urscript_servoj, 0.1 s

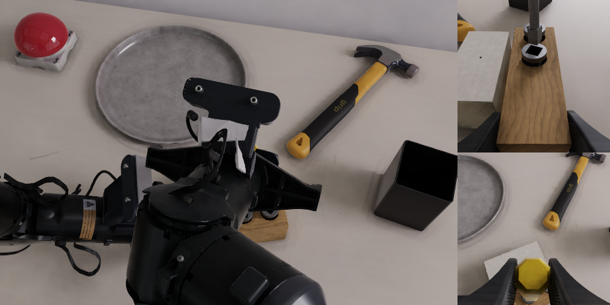R joints 53 105 -79 -50 59 88, 340 -26 201, 71 -10 -69, -11 -99 2, 24. L joints -19 122 -39 60 -55 -15, 312 41 43, 30 -83 -48, -94 -35 1, 48. Camera 92 -52 632, 50 9 -86, 19 -98 0
servoj([0.9170, 1.8267, -1.3784, -0.8758, 1.0353, 1.5365]) # right
rq_move(194) # right
servoj([-0.3286, 2.1276, -0.6824, 1.0468, -0.9620, -0.2648]) # left
rq_move(131) # left

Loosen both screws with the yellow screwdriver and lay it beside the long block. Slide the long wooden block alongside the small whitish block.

servoj([0.9179, 1.8222, -1.3554, -0.8849, 1.0118, 1.5570]) # right
rq_move(255) # right
rq_move(242) # left
